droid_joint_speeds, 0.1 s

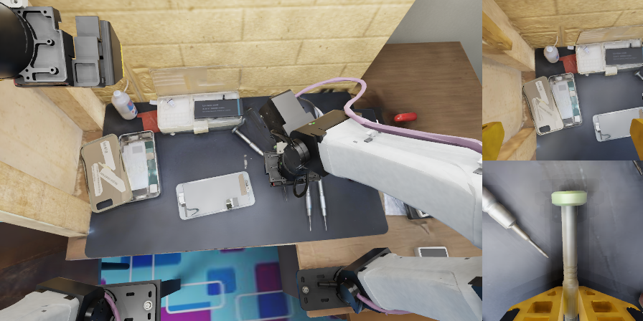R joints 25 88 41 -36 3 23, 231 -134 13, 14 0 -99, 3 -100 0, 10. L joints -17 78 98 -82 -8 -13, 279 171 319, 49 0 -87, -2 -100 -1, 94. Camera 52 -4 570, 36 -7 -93, -8 -100 4

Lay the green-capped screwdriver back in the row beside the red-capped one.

[0.05, -0.31, 0.24, -0.56, 0.00, 0.04, 1.00, 0.00, 0.00, 0.00, 0.00, 0.00, 0.00, 0.00]
